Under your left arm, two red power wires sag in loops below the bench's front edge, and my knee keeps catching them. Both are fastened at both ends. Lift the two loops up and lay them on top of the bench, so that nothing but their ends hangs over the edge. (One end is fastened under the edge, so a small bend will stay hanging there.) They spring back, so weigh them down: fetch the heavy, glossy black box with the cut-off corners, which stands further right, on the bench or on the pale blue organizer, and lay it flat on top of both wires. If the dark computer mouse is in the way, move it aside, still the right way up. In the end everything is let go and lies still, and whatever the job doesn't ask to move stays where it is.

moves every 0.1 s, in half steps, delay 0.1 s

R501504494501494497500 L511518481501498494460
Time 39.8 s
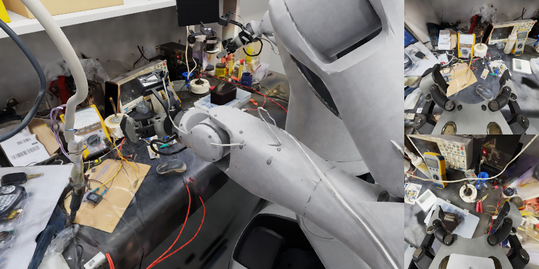C538 R516595517421558521527501596121e616589451 L461588382427525563566503575121e559563283

R503510491501490494500 L522538464504496488460
R505514489502488492500 L527552451503494483472
R504514488502486492500 L528554448502494482491
R504514488500486493500 L528554448502494482500
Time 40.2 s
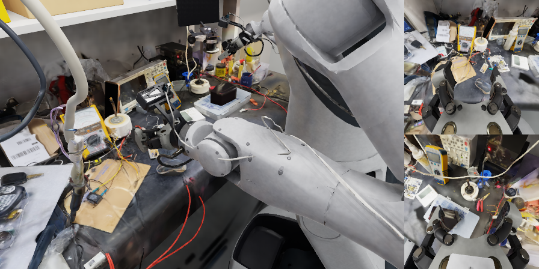C538 R516597515422561517521500598121e617588453 L465595376428529563564495576082e565558281

R502510492499492496500 L517536465501494490500
R502508492501492494500e522488522 L519536463501494490500
R502512489503488493500e526484528 L523544456503494486500
R507516488503486491500 L528556445502494482500
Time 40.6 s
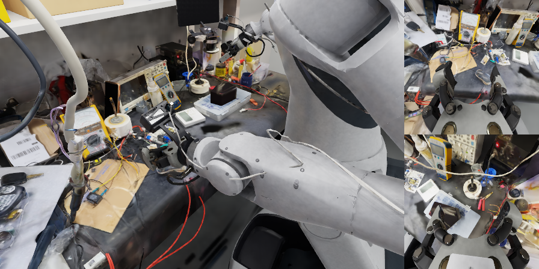C538 R517599513424563511513499599121e619587457 L469603368429534561561488578081e570553280

R504512492501492494500 L517536465499496488500
R504510492501492494500 L517534465501496490500
R504512488500488493500 L523542456503494486500
R506514487500486493500e520482530 L528556445502492482500
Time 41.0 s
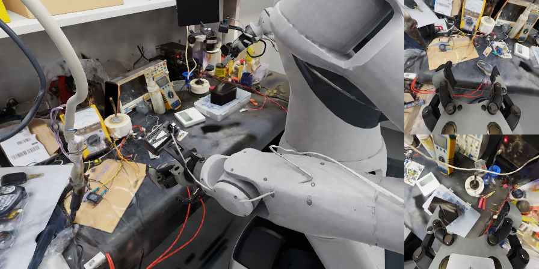C538 R518601511426567506506497600121e622585460 L474611360430540560558481580081e573548279

R503508493501492494500e520482527 L517534465502496489500
R506512494503492493500 L517534465501496490500
R504514488500488493500 L523542456503494486500
R506516487500486493500 L530554447503494483500
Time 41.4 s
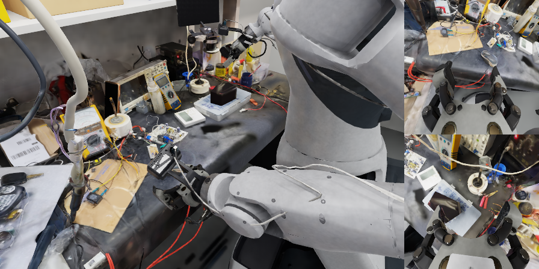C538 R518603509428570502499497600121e625582464 L478618353433545559553474581081e574545278

R503508493501492494500e514484524 L519536463501496490500
R502508492501492494500e515480526 L513538465499496488500
R505514489502488492500 L514546460503494486500
R507516488502486492500 L516558448503494483500
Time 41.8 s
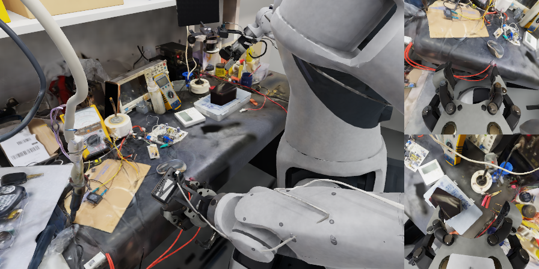C538 R519605507431573497491496600121e626579468 L483627345435550558547467582081e575544278

R503508493501492494500 L508536468502496489500
R503510491501488494500 L500530474509490489500
R505516482502482492500e512472536 L500536474522486483500
R508520483502480489500e513464544 L500546467526482481500
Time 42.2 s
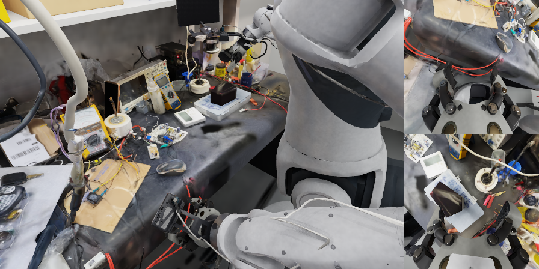C538 R520607505435576491482496598121e627577472 L485635339438553558539457581081e574545278

R511520483503480486500 L496544469525480483500
R509518484503480486500 L494544473527480482500
R508514483504480488500 L492546474527482480500
R509510482503480491500e508460541 L491546475526482481500
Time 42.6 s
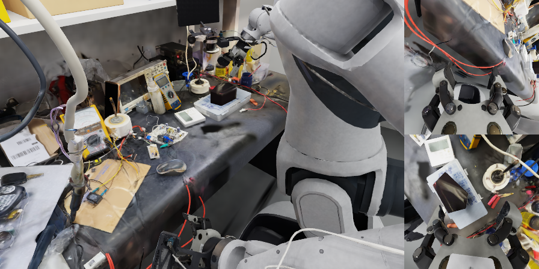C538 R522611501444581484468497595121e628572479 L484644333437549560521436574081e571551280

R511510481503478491500e510454544 L488546474526482481500
R519510485505478489500 L489546476526482481500
R516504480503478491500 L486546476527482482500
R513504480503478491500e499464532 L487546480528482481500
